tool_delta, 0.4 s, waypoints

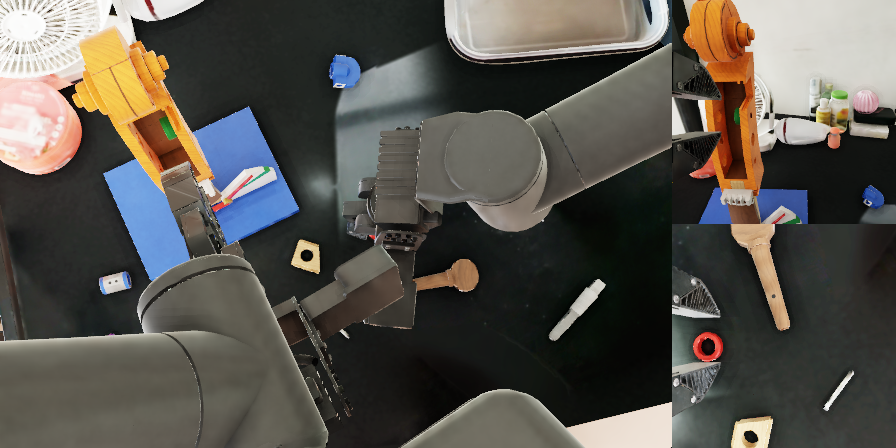R 53 905 158, 0 100 1, -99 0 11, 42. L -132 649 150, -37 50 78, 21 86 -46, 31. Camera 928, 0 98 18, 100 0 0

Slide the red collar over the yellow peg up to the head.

R501500510500500499497 L500500500500500500501
